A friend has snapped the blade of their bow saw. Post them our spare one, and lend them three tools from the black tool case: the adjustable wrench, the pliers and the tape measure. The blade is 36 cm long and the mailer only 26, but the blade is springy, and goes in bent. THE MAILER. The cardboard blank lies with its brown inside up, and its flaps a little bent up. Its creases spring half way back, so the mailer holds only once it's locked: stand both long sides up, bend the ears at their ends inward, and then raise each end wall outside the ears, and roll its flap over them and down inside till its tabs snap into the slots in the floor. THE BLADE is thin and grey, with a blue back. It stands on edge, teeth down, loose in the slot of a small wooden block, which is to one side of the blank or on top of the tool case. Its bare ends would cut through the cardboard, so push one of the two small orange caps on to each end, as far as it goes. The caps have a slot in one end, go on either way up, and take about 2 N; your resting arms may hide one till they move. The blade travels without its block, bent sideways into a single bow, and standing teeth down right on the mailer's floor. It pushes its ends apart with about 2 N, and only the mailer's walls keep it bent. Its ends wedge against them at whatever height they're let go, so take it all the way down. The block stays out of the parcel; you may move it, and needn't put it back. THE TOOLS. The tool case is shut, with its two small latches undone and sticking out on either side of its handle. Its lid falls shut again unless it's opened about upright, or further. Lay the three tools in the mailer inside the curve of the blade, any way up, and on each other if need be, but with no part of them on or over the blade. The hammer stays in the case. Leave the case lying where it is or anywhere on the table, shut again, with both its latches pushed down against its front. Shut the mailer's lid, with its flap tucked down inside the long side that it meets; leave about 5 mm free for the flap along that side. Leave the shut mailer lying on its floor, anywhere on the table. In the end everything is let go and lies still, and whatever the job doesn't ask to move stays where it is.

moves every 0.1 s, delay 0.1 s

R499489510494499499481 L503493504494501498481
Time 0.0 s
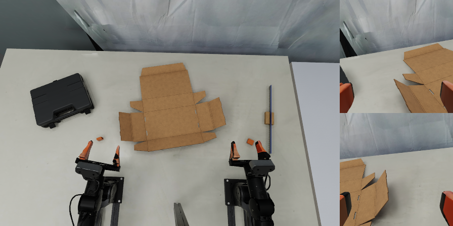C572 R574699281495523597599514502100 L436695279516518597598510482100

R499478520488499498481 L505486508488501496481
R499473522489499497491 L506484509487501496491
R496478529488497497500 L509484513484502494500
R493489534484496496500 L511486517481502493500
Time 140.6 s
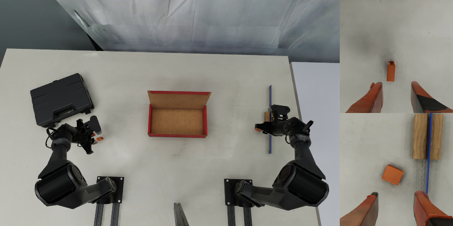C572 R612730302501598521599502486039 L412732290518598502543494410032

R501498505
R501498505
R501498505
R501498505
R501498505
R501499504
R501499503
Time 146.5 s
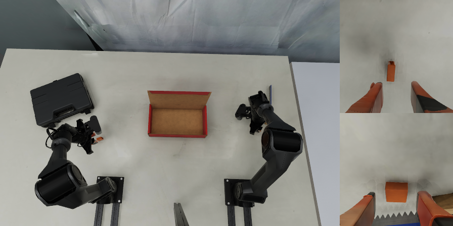C572 R611744307538589474552503586046 L412732290518598502543494410032

R507510493
R505507494
R504504494
R503502494498501499494
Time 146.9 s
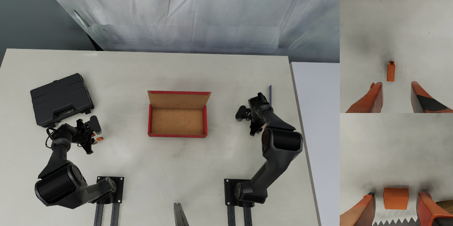C572 R612745307539589475552502586046 L412732290518598502543494410032

R503502494498501499494
R503502493498501499488
R502502493498501499488
R502502493498501499488
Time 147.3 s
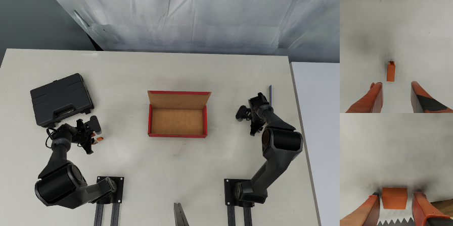C572 R612745307539589475552502586031 L412732290518598502543494410032

R502502493498501499488
R501502493498501499488
R501502493498501499488
R501502493498500499494
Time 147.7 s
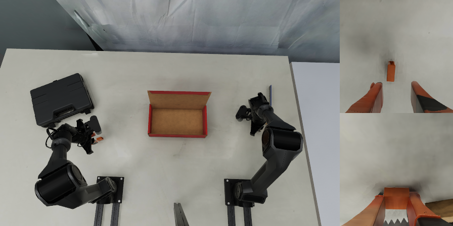C572 R612745307539589475552501586024 L412732290518598502543494410032

R501502493498500499494
R501502493498500500494
R501502493498500500504
R501490493
R501477493
R507472491505502498500
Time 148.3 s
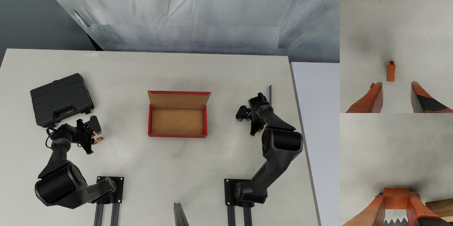C572 R612744306539589475552502586024 L412732290518598502543494410032

R512470489513504497500
R513475488520505496500
R513480490523505496500
R510484493524505497500
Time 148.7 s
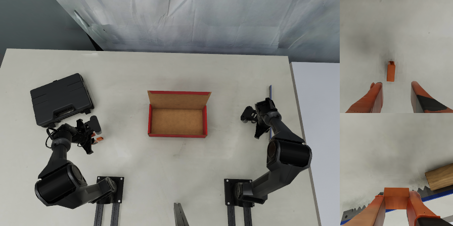C572 R615736302540591489555486582024 L412732290518598502543494410032

R507486495525504498500
R503490497525504500500
R500493498525504502500
R495496500525504504500
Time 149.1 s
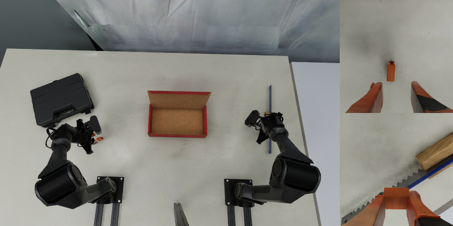C572 R617734300540591508559467574024 L412732290518598502543494410032

R491498501525503506500
R485500503524502509500
R482501504523502511500
R477503506521501513500
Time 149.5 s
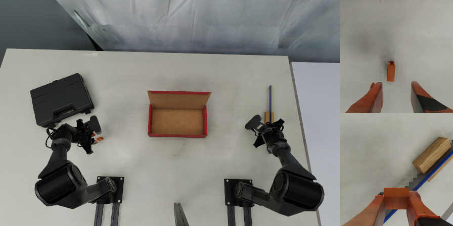C572 R613735300534589530565455561024 L412732290518598502543494410032

R475504507520501515500
R472504508519501517500
R471503509518500518500
R470502510516500520500
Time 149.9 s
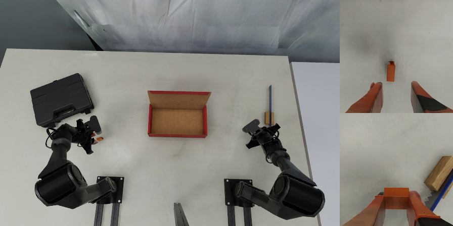C572 R604737301517585550575456549024 L412732290518598502543494410032

R468502510514499521500
R468503509512499522500
R469503509511499523500
R471501510510500523500
